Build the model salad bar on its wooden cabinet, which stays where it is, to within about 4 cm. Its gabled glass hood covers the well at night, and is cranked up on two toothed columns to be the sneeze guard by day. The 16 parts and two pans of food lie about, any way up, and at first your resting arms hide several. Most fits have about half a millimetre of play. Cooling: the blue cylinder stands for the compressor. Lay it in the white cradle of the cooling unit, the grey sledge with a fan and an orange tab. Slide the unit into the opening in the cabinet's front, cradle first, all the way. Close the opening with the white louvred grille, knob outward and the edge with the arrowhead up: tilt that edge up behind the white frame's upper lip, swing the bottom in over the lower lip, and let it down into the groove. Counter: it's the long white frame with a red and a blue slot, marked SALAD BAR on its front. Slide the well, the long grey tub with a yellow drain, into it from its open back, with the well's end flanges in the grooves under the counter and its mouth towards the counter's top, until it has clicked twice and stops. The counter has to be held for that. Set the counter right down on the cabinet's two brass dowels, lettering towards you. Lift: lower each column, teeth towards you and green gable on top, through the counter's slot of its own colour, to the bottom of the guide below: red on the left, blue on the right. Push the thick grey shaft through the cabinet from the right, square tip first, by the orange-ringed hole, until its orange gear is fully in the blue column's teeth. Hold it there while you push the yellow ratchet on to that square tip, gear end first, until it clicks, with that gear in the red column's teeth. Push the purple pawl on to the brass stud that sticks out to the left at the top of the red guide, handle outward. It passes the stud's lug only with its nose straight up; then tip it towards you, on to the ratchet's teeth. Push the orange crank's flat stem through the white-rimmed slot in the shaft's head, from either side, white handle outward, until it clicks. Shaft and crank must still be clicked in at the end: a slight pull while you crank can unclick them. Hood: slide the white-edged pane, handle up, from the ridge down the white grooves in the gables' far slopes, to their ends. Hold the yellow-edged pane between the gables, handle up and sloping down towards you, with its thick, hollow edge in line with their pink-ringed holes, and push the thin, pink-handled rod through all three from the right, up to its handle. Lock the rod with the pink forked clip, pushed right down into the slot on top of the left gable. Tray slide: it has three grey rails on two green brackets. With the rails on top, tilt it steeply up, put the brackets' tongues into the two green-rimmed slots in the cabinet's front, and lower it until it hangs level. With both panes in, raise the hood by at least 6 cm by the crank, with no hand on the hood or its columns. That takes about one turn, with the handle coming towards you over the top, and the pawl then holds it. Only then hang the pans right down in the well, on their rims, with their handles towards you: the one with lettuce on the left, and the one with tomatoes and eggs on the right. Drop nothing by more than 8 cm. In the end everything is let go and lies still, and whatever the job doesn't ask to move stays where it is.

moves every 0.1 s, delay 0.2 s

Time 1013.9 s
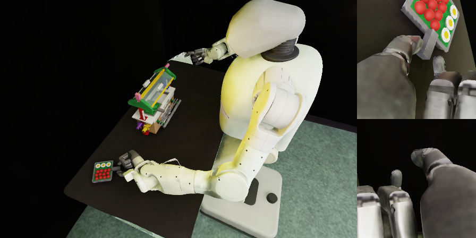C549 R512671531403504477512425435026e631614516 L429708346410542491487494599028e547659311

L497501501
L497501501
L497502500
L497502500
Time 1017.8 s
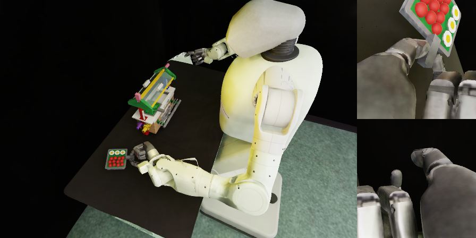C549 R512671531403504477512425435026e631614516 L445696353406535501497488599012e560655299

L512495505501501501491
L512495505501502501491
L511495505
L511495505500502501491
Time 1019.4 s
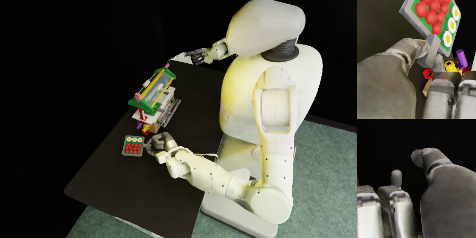C549 R512671531403504477512425435026e631614516 L465687364406531512508485599012e572651293

L510495507
L510494508500502501491
L510495508500502501491
L509495508501502500491
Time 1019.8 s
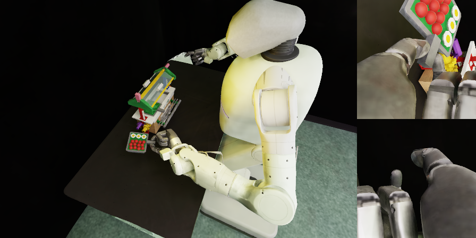C549 R512671531403504477512425435026e631614516 L470685367406530515510484598012e574650292

L509495508501502500491
L510495508500502500491
L510495508500502500491
L508496506
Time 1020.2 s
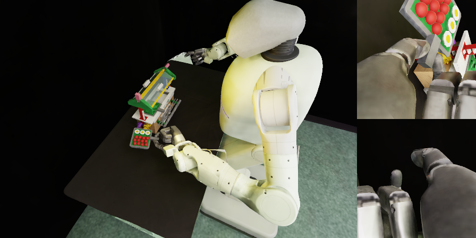C549 R512671531403504477512425435026e631614516 L474682370406530518513483598012e576650291

L507496507500502500491
L508496509
L509496510501502500491
L509495509501502500491
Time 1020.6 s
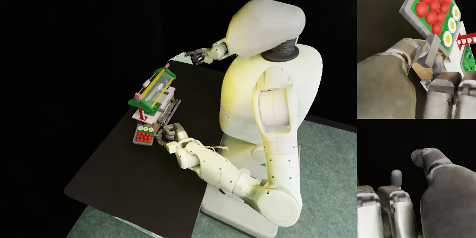C549 R512671531403504477512425435026e631614516 L477681374407530520516483597012e577649291

L509495509500502500491
L509496510500502500491
L509496511501502500491
L508496510501502500491
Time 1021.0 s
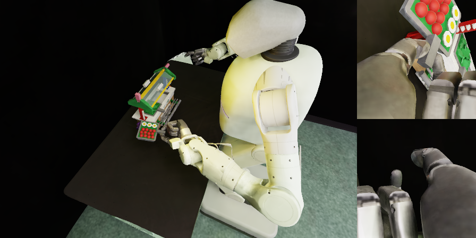C549 R512671531403504477512425435026e631614516 L481679378407530523519482597012e578649291

L508496510500502499491
L506497507
L505497508500502500491
L506496511
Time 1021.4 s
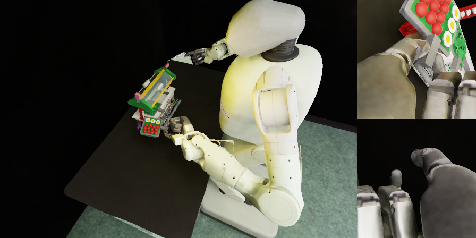C549 R512671531403504477512425435026e631614516 L484677382408530526521482596012e578649291

L506495512500502500491
L506496512
L506496512500502500491
L504497508
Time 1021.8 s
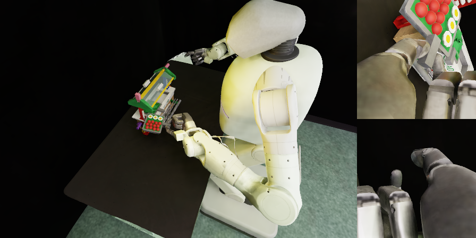C549 R512671531403504477512425435027e631614516 L487676386409531528524482595012e578650292

L504497509500502499491
L505497512
L505496513501502500491
L504497513
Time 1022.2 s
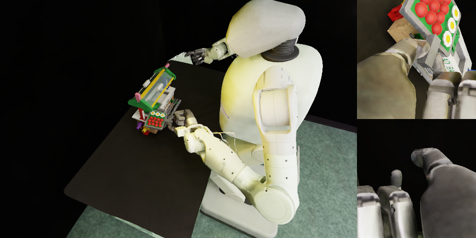C549 R512671531403504477512425435027e631614516 L489674391410532531526482595012e576652293

L504497513500502500491
L504497510
L503497511500502499491
L503498513
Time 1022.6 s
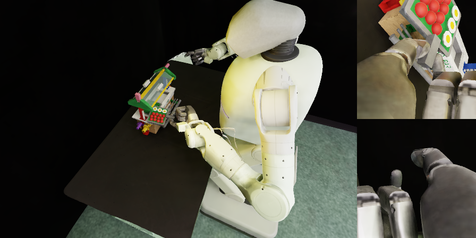C549 R512671531403504477512425435027e631614516 L491673396411532533528481594012e575654295

L503497514500502500491
L503497513
L503497513499502499491
L502498509
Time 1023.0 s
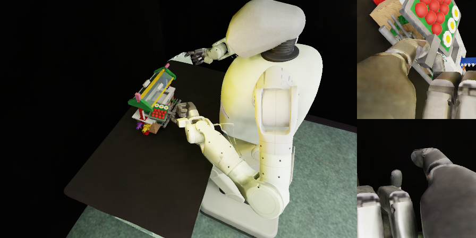C549 R512671531403504477512425435027e631614516 L493672401412533535531481593012e573656298

L502498509
L502499512500501500491
L502498514
L502498514499502500491
